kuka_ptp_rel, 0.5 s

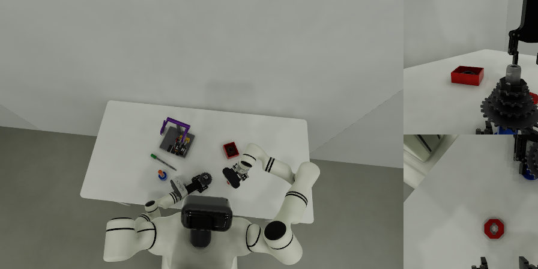R joints 55 83 -139 -94 69 80 -63, 295 -189 83, 0 -1 -100, 82 58 0, 49. L joints 9 -123 125 56 -133 -37 140, 269 -17 24, 53 -77 -35, -82 -57 0, 43. Camera 19 3 1282, 38 0 -92, 3 -100 1

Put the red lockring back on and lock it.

R: PTP_REL {A1 -1.11, A2 5.89, A3 -3.84, A4 1.41, A5 -5.56, A6 -2.49, A7 3.98}
R: GRIP(49.6)
